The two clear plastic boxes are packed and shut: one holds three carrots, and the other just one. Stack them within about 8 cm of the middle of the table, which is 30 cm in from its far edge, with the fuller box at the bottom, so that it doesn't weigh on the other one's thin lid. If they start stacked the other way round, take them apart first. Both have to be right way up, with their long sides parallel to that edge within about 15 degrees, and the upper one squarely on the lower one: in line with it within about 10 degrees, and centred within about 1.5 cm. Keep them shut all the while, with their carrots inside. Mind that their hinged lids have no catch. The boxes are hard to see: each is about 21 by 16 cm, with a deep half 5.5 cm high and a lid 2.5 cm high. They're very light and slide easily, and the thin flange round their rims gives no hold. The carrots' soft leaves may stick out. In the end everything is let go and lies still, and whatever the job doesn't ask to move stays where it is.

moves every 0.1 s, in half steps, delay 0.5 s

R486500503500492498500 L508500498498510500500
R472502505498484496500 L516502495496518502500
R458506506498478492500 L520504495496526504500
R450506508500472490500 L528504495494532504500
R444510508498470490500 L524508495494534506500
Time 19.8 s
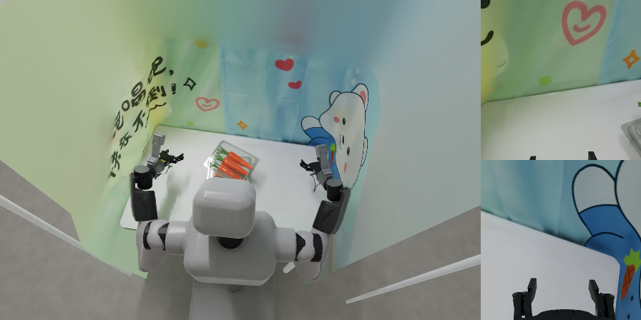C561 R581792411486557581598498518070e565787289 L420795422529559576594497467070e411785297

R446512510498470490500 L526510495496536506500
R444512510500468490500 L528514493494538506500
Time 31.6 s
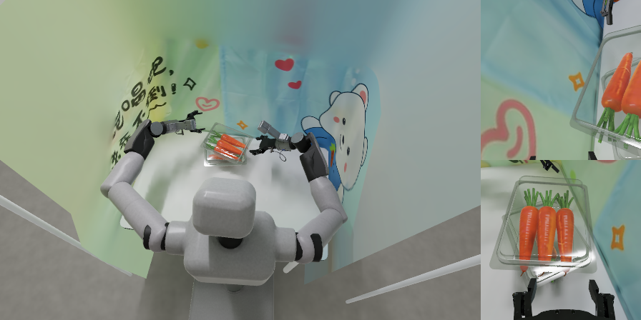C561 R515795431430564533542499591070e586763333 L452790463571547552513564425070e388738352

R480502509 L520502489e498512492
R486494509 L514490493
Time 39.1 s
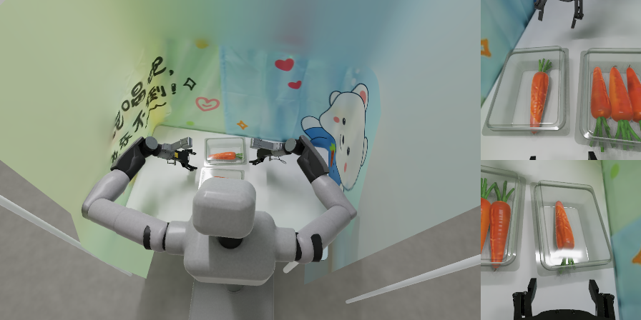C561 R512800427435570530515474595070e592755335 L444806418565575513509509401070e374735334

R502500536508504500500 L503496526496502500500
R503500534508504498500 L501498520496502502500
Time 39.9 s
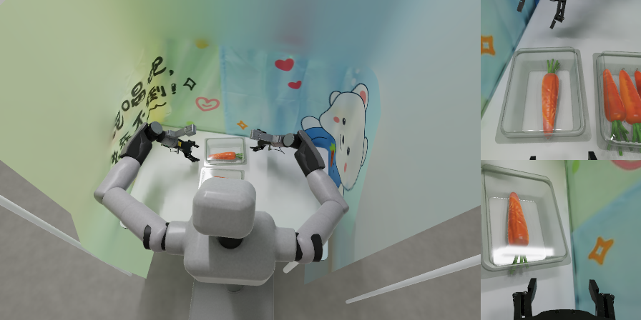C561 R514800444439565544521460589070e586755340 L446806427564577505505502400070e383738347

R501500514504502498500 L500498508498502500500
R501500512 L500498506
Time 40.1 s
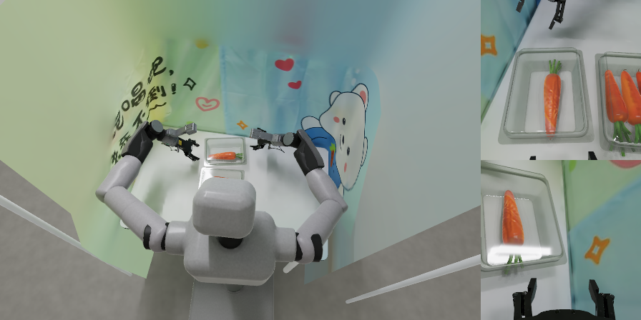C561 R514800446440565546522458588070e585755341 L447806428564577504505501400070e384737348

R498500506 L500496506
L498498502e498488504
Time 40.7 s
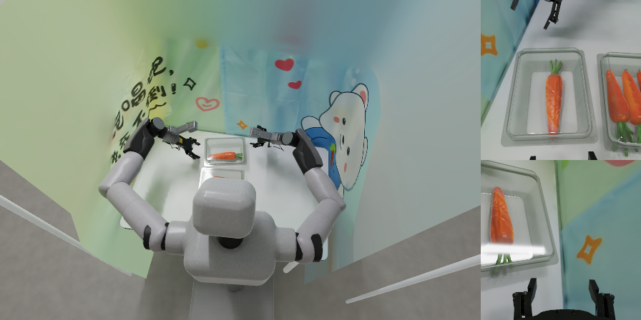C561 R515800449441564549523455587070e584755342 L447806430563578502504499400070e386736351

hold
hold
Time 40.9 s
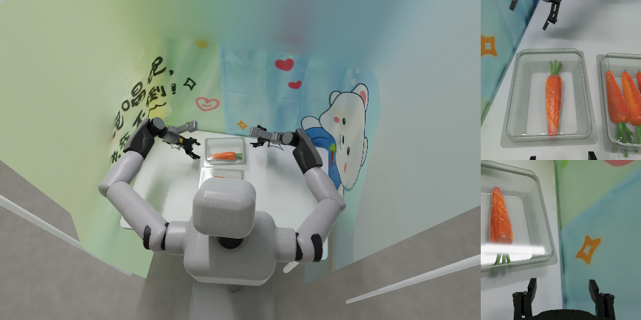C561 R515800450441564549523455587070e584755343 L447806430563577502504499400070e386735352

hold
hold
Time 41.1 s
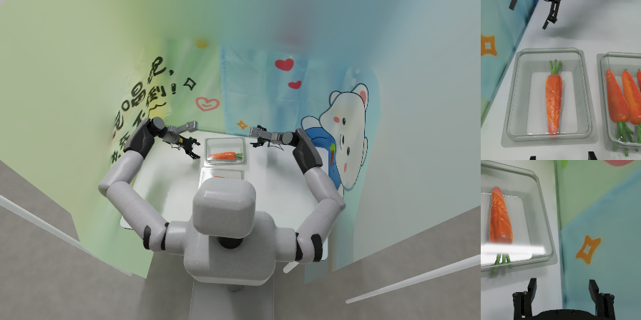C561 R515800450441564549523455587070e584755343 L447805430563578502504500400070e386735352

Re484524493
Re465546486
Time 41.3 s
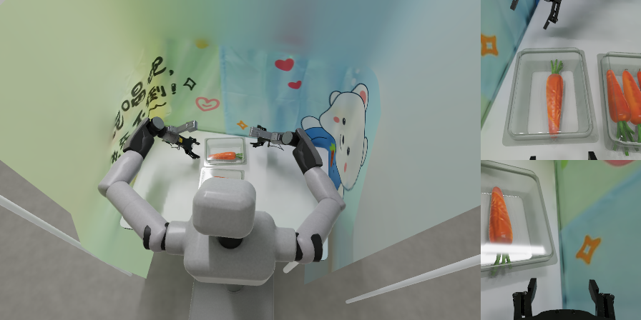C561 R515800450441564549523455587070e584755343 L447805430563578502504500400070e386735352

R496500496
R498502496
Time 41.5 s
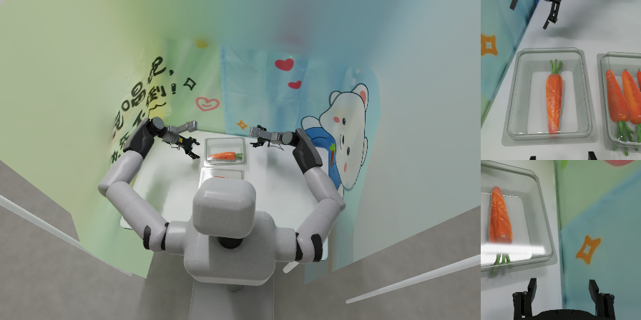C561 R515800450441564549523455587070e584755343 L447805430563578502504499400070e386735352

R504504498
R504502498
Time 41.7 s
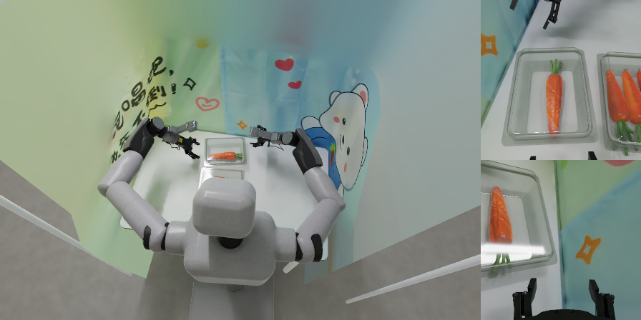C561 R515800450442565549521454586070e582757342 L447805430563578502504499400070e386734352

R500502496
R498502498
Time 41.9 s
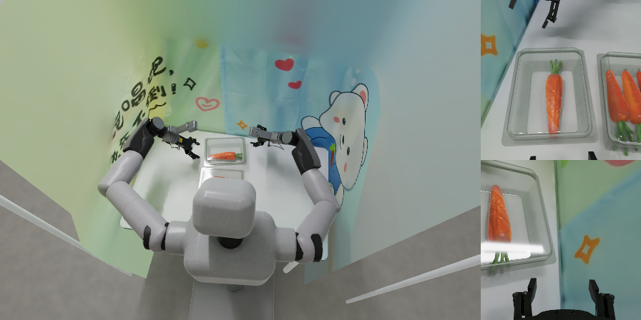C561 R515800450441564549522455586070e580759342 L447805430563578502504499400070e386734352

hold
hold
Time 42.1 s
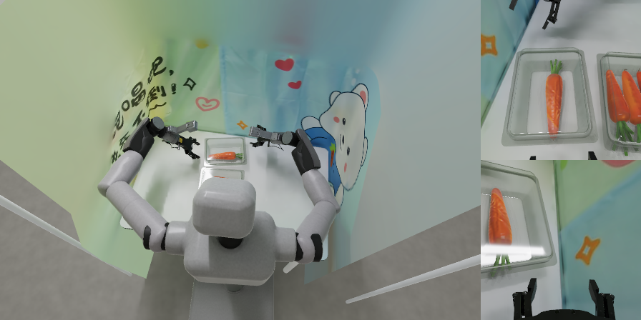C561 R515800450441564549523455586070e580760342 L447805430563578502504499400070e386734352

hold
R502530496 L500528498
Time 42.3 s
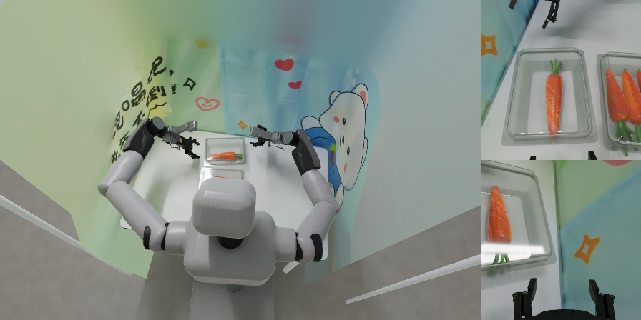C561 R515800450441564549523455586070e580760341 L447805430563578502504499400070e386734352

R500558492 L498556498
R500574490 L500576492
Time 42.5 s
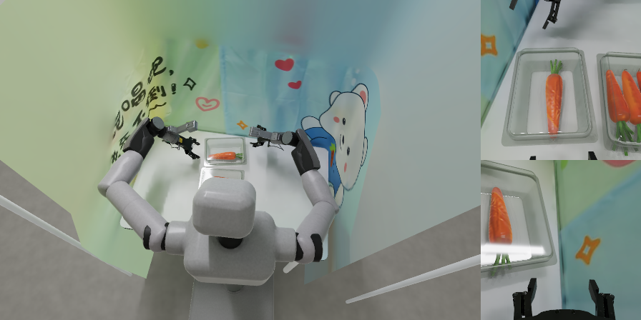C561 R514800450441564549522455586070e579761341 L447805430563578502504499400070e386734352

R496574490 L500576492
R492564494 L506566494
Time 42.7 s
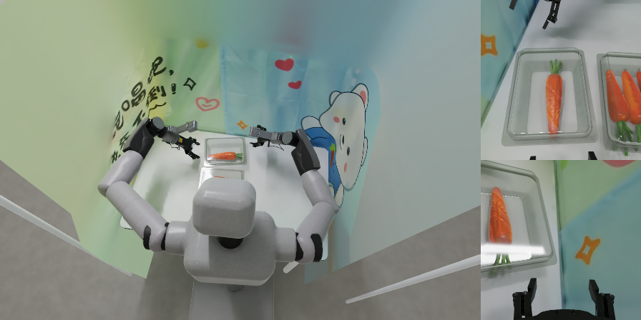C561 R515800450441564549522455586070e579761341 L447805430563578502504499400070e386735352

R486556495 L512558495
R480534497 L520538497
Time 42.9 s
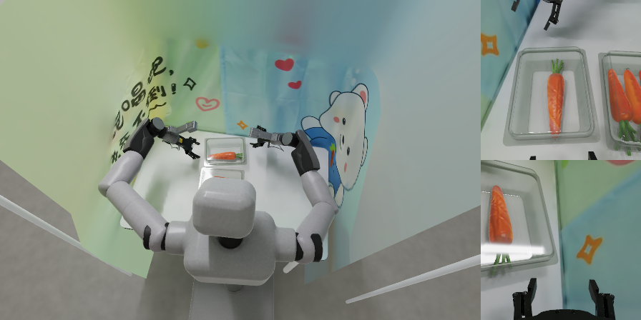C561 R515805449441564549523455586070e578762340 L447809431563577503504501400070e387736352

R476518497 L524522497
R476506501 L522510499
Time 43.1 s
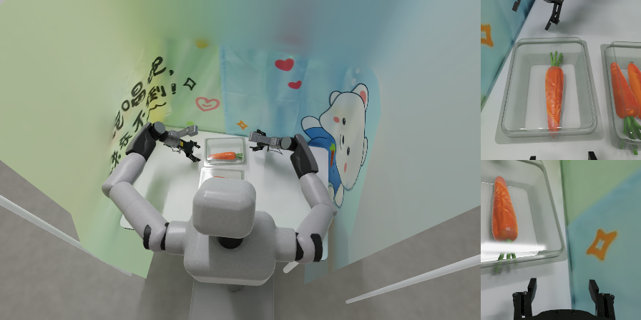C561 R515810449441564549522455586070e578764340 L447815430563577503504500400070e389738353

R480504499 L520506497
R486494501 L516498497
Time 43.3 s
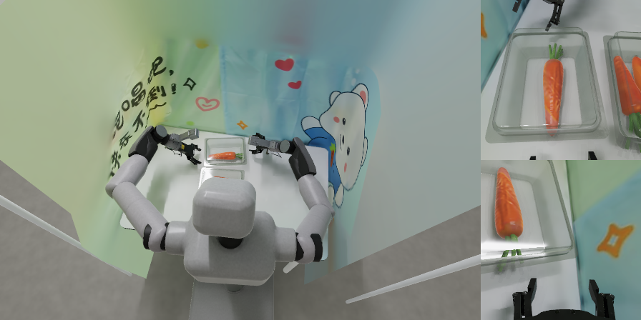C561 R513817448441564549523455586070e575765339 L448822430563578503504500400070e391741354

R490486500 L512490497
R492480500 L506484500
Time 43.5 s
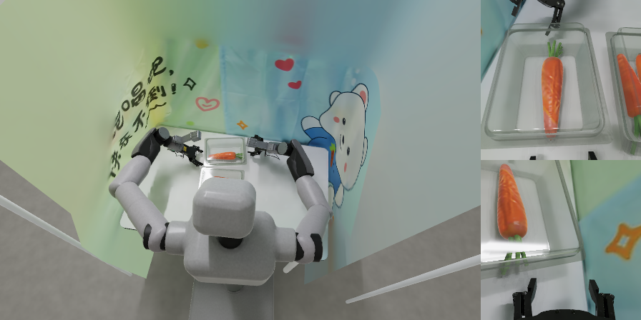C561 R512819448441564549523455586070e574766340 L449824430563578502504500400070e392742354

R496476500 L500478502
R500464502 L500466500e486476501
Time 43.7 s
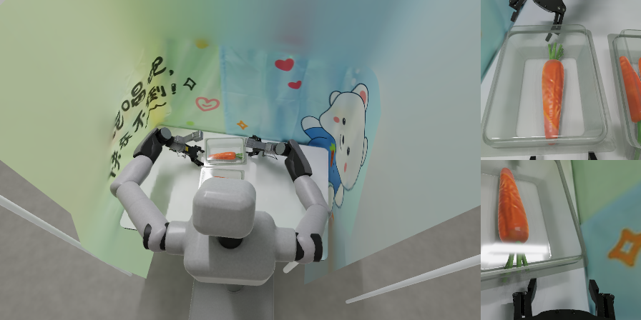C561 R509819448441564549523455587070e573766340 L451824430563578503504500400070e393743355

R502452504 L500456500e484470499
R500440504 L498448502
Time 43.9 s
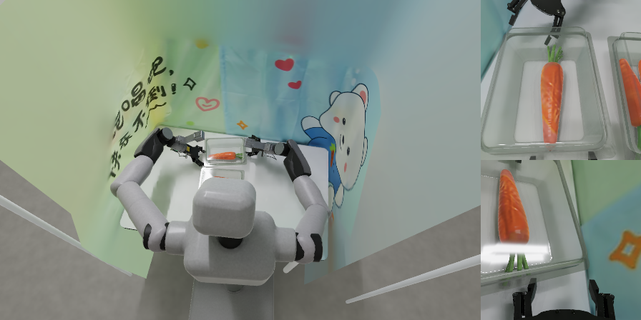C561 R508819448441564549523455587070e573766340 L453824430563578502504499400070e393742355

R500438504 L500444502
R500432492 L500436492
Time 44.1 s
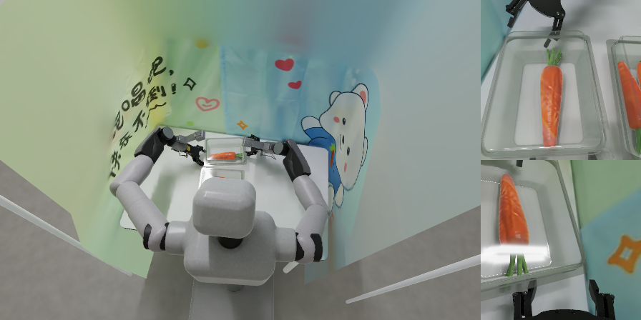C561 R507817447441565548522455587070e573766340 L453822430563578502504499400070e392741355

R499426478500500502500 L499430482
R496440458498500502500 L498440462500504500500
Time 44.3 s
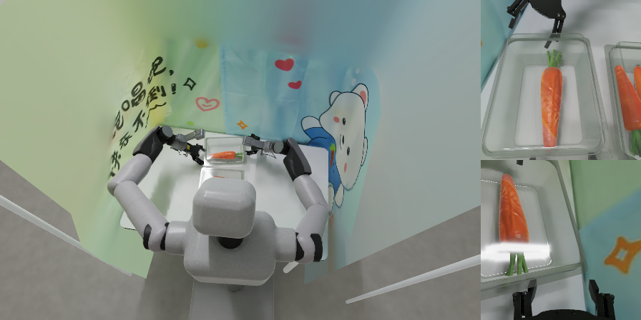C561 R508814447441565548522456587070e574766340 L453819430563578502504499400070e391739354

R496458444496500502500 L498454448
R496480456 L498474464
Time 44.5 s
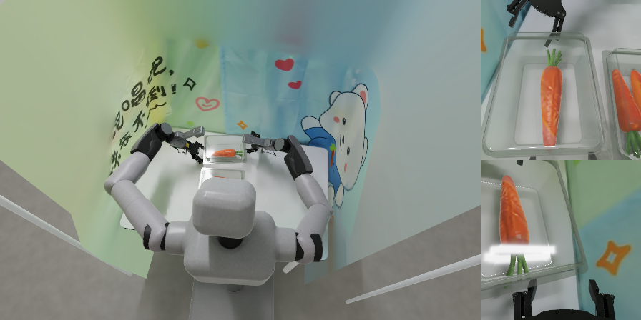C561 R508808447441565548522456587070e576764340 L453812430563578502504499400070e389736354

R496486454496500500500 L496482462502504498500
R497486438494502500500 L496482448
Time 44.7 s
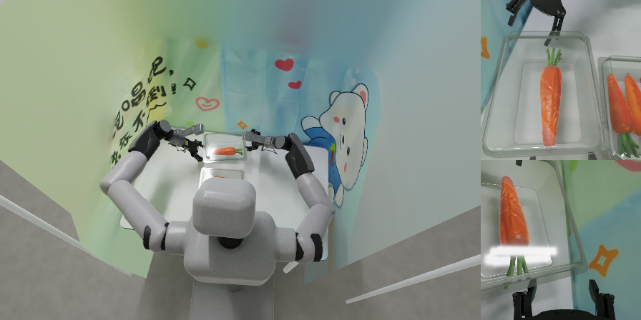C561 R507802446441565548523456587070e577763340 L453808428563578502504499400070e387734352

R496488454 L496488462
R496496452496500502500 L498494458500504500500
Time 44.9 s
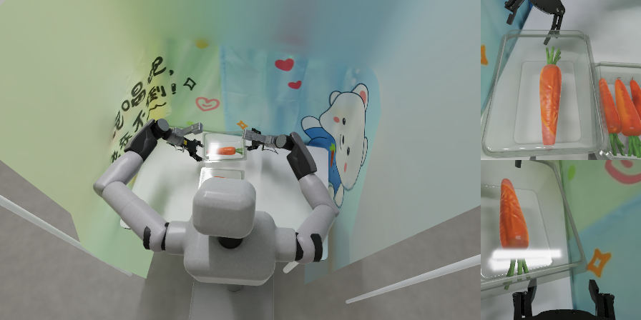C561 R507796440441565547524458588070e581763337 L452801422562578500502498400070e382731348

R495498436494502502500 L498494444500506500500
R496498452 L494498458
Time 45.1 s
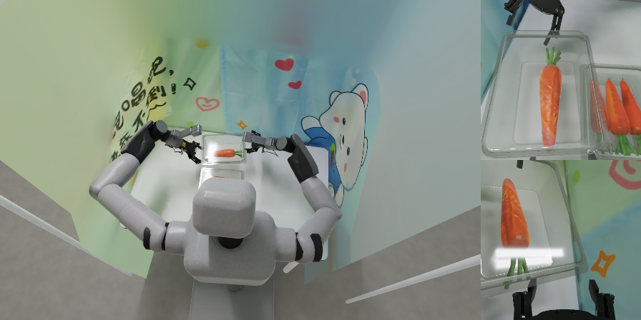C561 R507795437441566547524459588070e583764335 L452800420562578500502499400070e380730346

R496500450496500502500 L494502456
R497498438494502502500 L495502442500504500500
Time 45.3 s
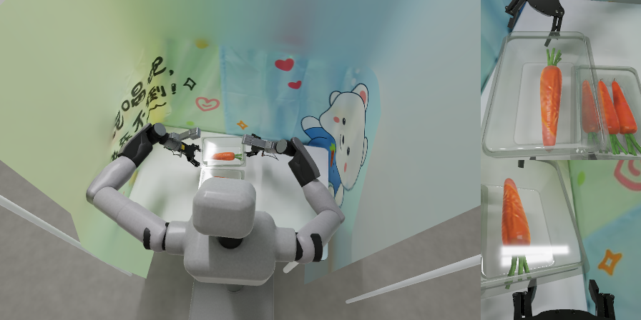C561 R506793430441566546524460589070e585764332 L451798414563578500501499400070e376729342

R496500452 L496502454
R496502458498500500500 L496502460498504500500
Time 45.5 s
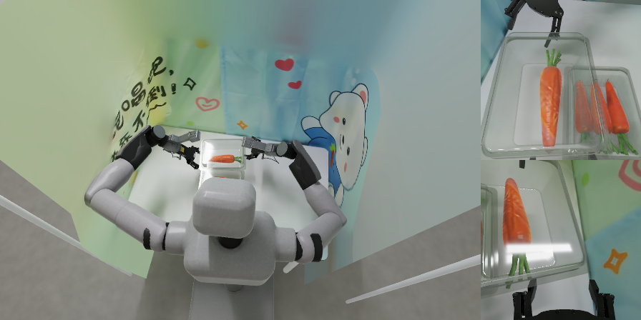C561 R506793426441567545525462589070e587765330 L452797411563578499499500400070e375728340

R498500452496502500500 L496502456
R496500452 L496504458500504500500
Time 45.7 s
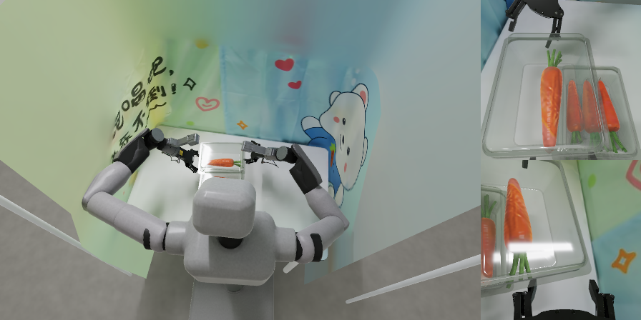C561 R506793421440567544525464590070e589766326 L451797407563578499498500400070e373727336

R496500464498500502500 L496504464
R499500470 L499502470
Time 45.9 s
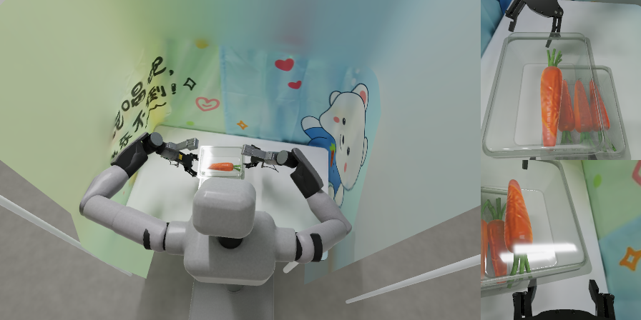C561 R505793415440568543526466590070e590766323 L450797401563578498497500400070e371726332

R499500474498500500500 L499502476
R499500478 L499502480
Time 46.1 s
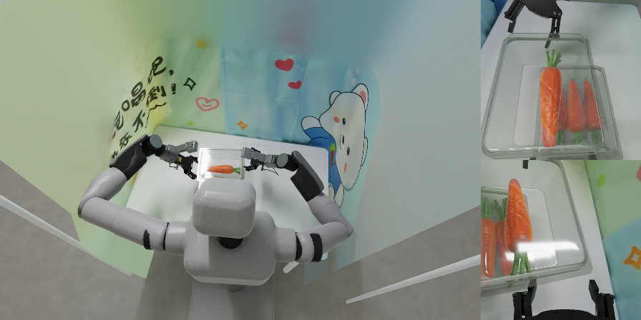C561 R505793411441568542526467591070e592766320 L450797397563578497496499400070e370725330

R497498486498502500500 L497504486
R499498488 L497504488498502500500
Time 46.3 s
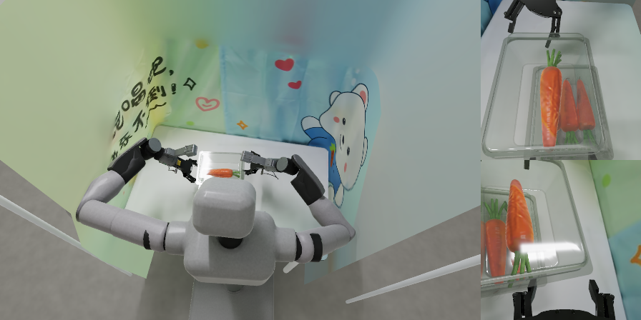C561 R505794406440569542527468591070e593766317 L450797393563578496495500400070e368724327

R499498488 L499502488
R499498488 L499502486
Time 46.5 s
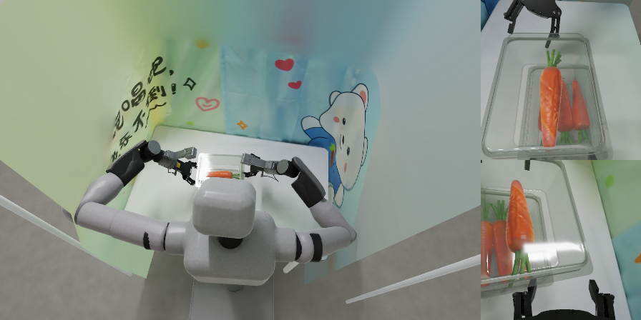C561 R505794403440569541527469591070e594766316 L449797391563578496494500400070e368724325

R497498488 L499502486
R498498490498500502500 L499502488
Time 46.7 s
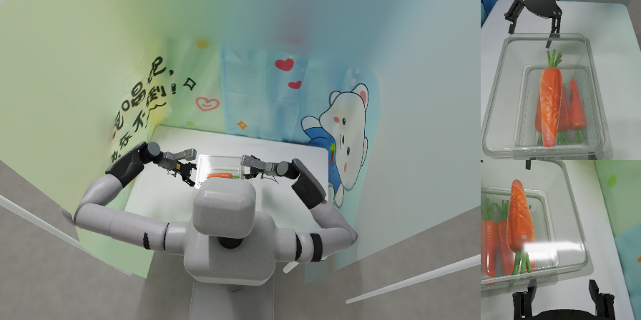C561 R505794401441569541527470591070e594766315 L449797389563578496494500400070e367723324

R500498494 L500502492
L500502496
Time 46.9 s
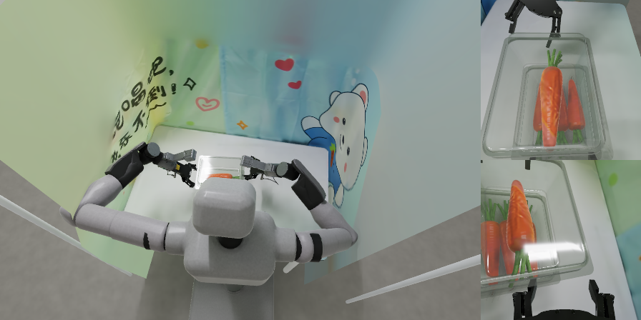C561 R504794400441569541528470591070e594766314 L449797388563578496494499400070e367723323

hold
hold
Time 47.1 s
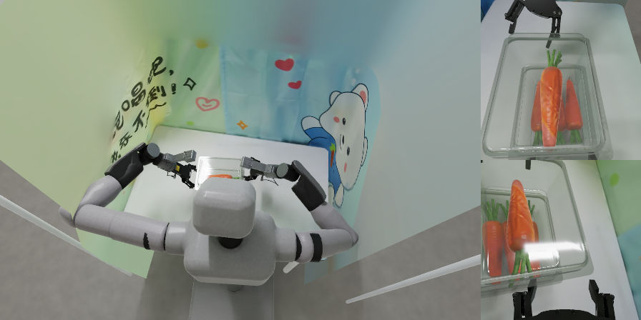C561 R504794399441569541528470591070e595767313 L449797387563578495494499400070e367723322

hold
hold
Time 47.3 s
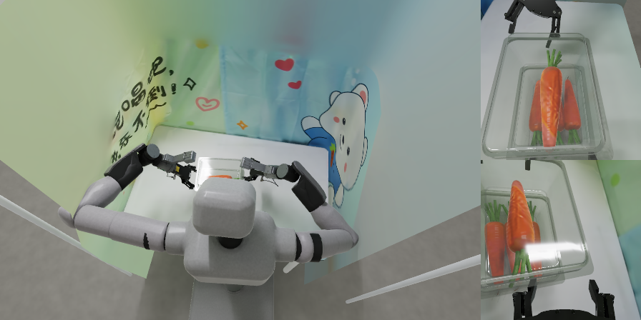C561 R504794398440569540528471592070e595767313 L449797386563578495494499400070e366723322

hold
hold
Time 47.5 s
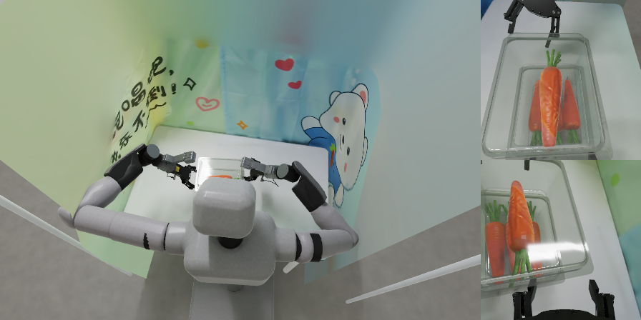C561 R504794398440569540528471592070e595767313 L449797386563578495494499400070e366723322

Re482522493
Re461542484
R494500498e461538486
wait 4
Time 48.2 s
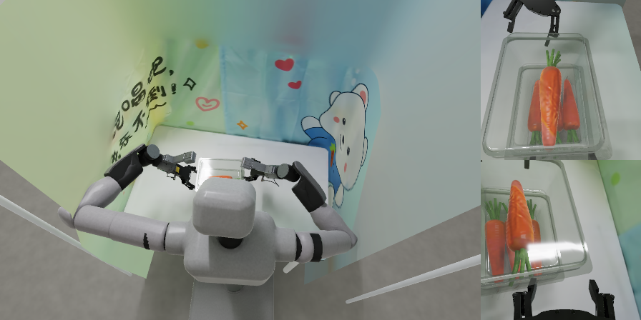C561 R505794398441570540527471592070e593769312 L449797386563578495494499400070e366723322

R502506500 L502506500
R502514500 L502514498
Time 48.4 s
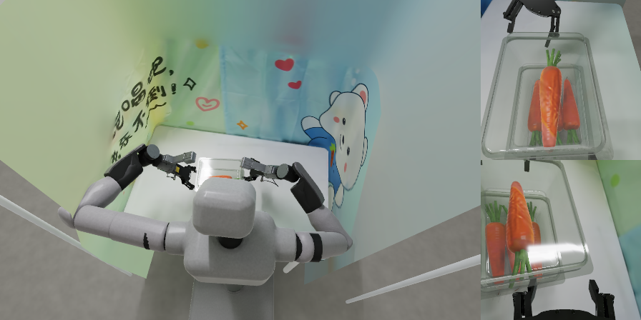C561 R504793398440569540528471592070e591771311 L449797386563578495494499400070e366723322

R502518500 L500518496
R502520500 L500518498
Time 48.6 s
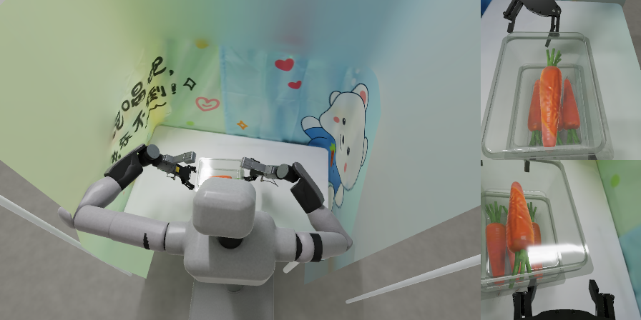C561 R504794398440569540528471592070e590772311 L449797386563578495494499400070e366723322

R502522500 L500520500
R502524500 L500520500
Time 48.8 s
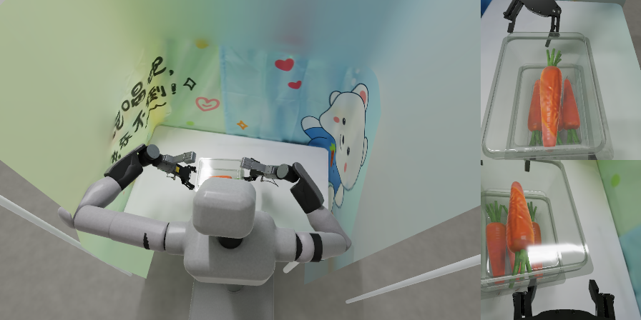C561 R504794398440569540528471592070e590772310 L449797386563578495494499400070e366723322

R504524500 L498520498
R506524500 L496522498
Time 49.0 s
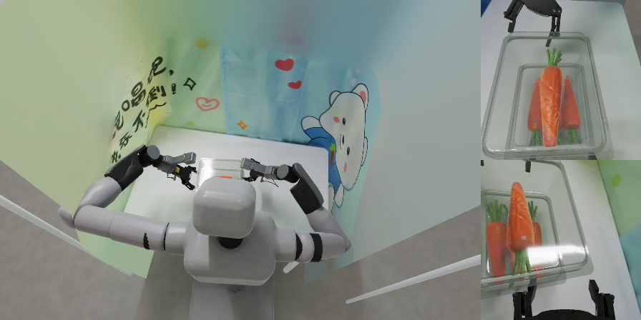C561 R504795398440569540528471592070e589773309 L449799386563578495494499400070e367723322

R516518499 L486516501
R524510499 L478506501
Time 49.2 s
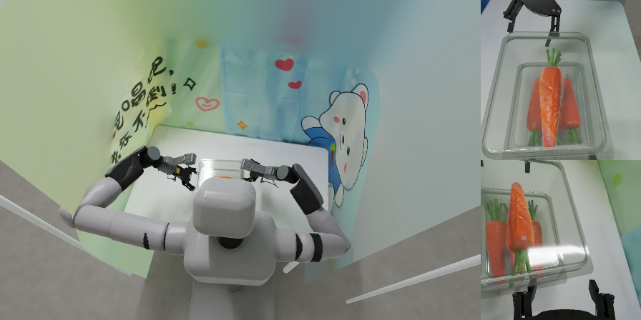C561 R504797398440569540528471592070e589773309 L449801386563578495494499400070e367724322

R532498501 L472496501
R532490501 L468488501
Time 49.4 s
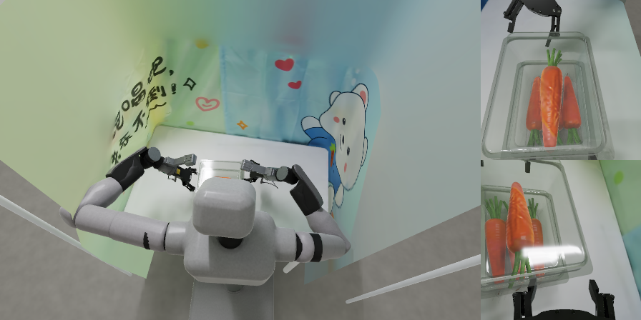C561 R504799398439569540528471592070e589773308 L449802386563577495494499400070e367724323

R526474499 L474472503
R520462499 L482456507
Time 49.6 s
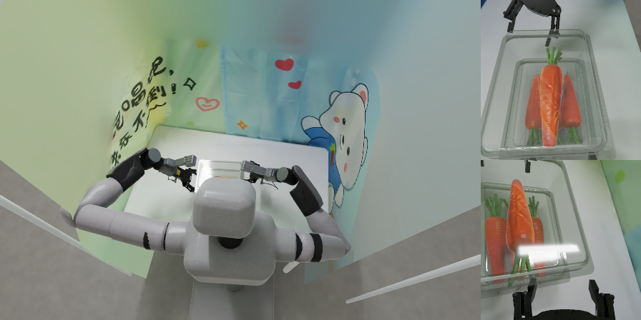C561 R505800397439569540527471592070e589773307 L448804386563577495493499400070e367724323

R515464515 L490446506
R511472530 L494448506
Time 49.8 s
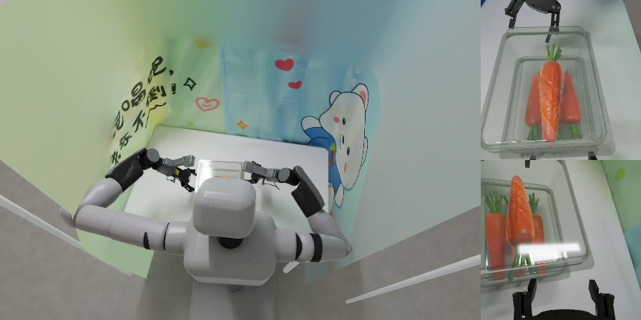C561 R507800398439569540528471592070e591772306 L446804385563577495493499400070e367724322

R511482530 L496458506
R507490526 L496472504
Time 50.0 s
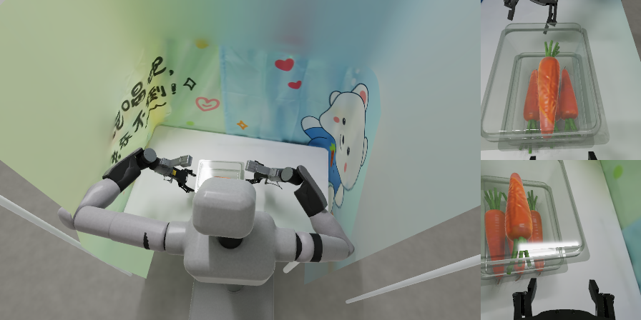C561 R510798397439569540528472592070e592771306 L443802385563578494493498400070e366723320

R505496526 L498482502
R505496524 L498486502
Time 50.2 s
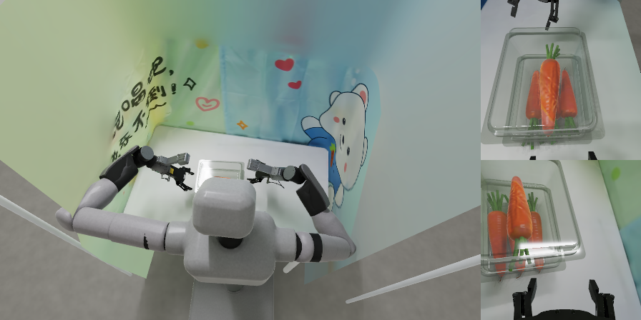C561 R511794398439569540527471592070e593770307 L442797385563578494493498400070e366722319

R505498520 L498488502
R503500516e505490516 L498488502
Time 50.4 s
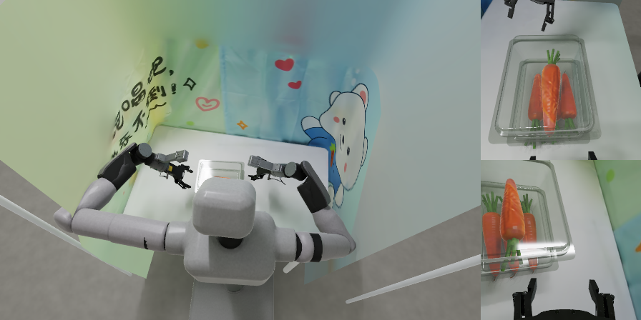C561 R512792400440569540528471592070e593770309 L442794386563578495493498400070e365721318

R503500514e507488514 L498490502
R509500516 L498490502
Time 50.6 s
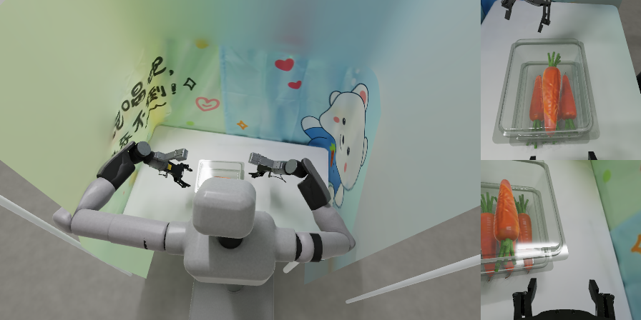C561 R512791403440569540528471592070e592769311 L442792386563578495493499400070e365721318

R507500516 L498490502
R505500512 L498492502
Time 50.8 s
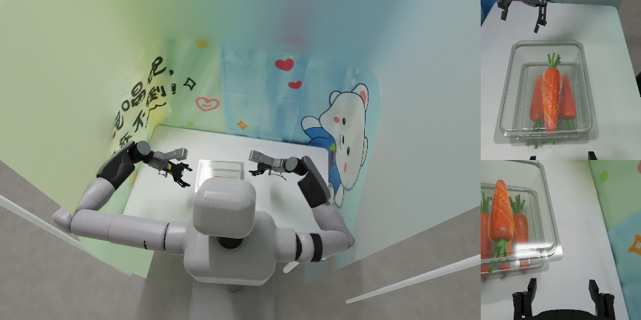C561 R513790405440569540528471592070e592769313 L441790386563578495493499400070e365720317

R502500506 L498494500
L500496500
